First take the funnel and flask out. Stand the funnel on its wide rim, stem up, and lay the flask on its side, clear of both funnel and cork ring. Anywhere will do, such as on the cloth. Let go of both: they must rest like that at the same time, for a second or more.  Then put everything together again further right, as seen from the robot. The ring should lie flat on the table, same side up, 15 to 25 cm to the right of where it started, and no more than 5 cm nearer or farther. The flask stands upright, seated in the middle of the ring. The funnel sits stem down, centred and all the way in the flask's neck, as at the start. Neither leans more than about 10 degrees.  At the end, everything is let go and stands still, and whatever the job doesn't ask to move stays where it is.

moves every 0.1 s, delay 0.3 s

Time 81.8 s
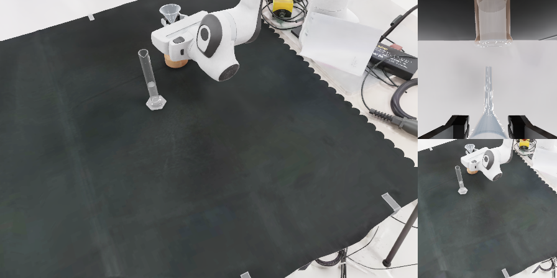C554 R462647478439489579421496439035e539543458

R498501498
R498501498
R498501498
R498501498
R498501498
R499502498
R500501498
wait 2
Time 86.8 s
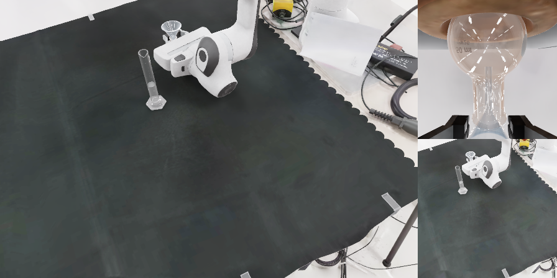C554 R461660477439487579421497439044e532554453

hold
hold
hold
hold
R508500489500500500520
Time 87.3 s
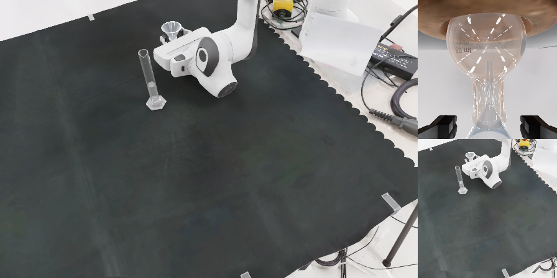C554 R461660477439487579421497439057e532554452

R517500478500500500520
R524499468500500500511
R527498462
R526495464
R522492470
R517491478
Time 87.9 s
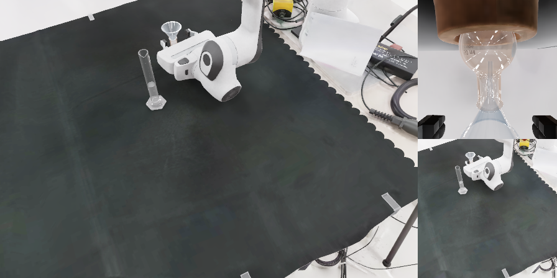C554 R466660470440488579421496439077e534554450

R516481480
R516471479
R512473484
R508477489
R504483497
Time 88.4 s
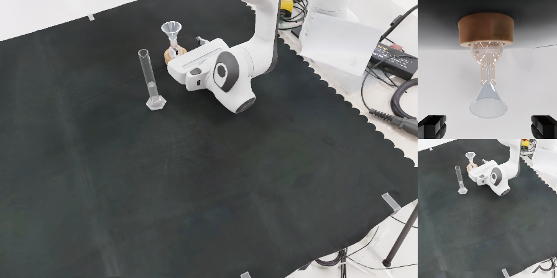C554 R474659460440486579421496439077e538554445

R503488503
R503490505
R503491505
R503491505
R503491505
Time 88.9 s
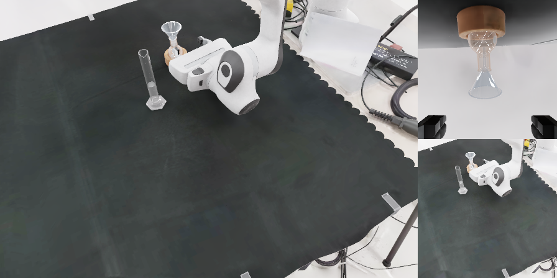C554 R475655456440486579421495439077e540551445

R503491505
R503491505
R503491504
R502492504
R501495502
R500498501
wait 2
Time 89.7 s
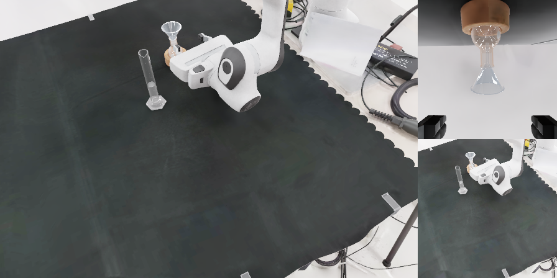C554 R476653457440486579421496439077e541550446

hold
hold
hold
hold
hold
hold
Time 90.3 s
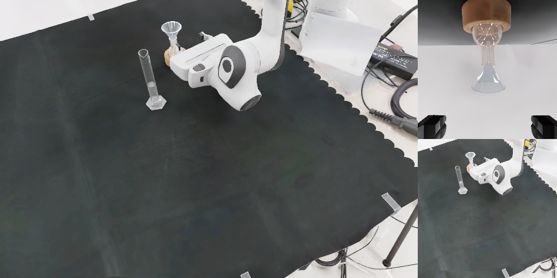C554 R476653457440487579421497439077e541549447

hold
hold
hold
hold
hold
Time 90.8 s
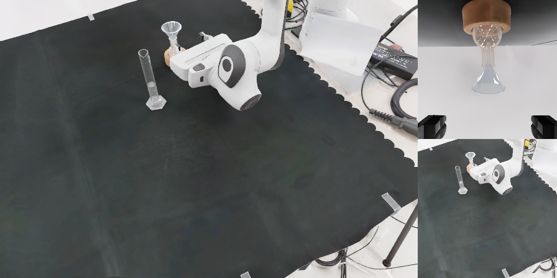C554 R476653457440488579421497439077e541549447

done
